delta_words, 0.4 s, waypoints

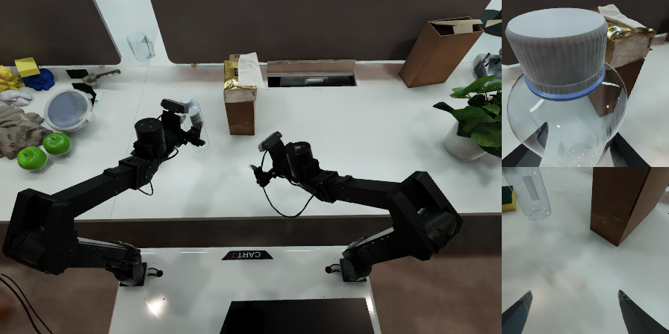R 36 731 468, -58 51 64, 74 0 67, 84. L -176 648 546, 40 30 86, 91 -1 -42, 53. Camera 835, 0 86 51, 100 0 0

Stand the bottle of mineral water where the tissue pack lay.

R down 4 near 2 tipnear 1 tipright 1 open 1 L right 50 down 9 near 36 tipnear 1 cw 6 tipleft 1 close 16
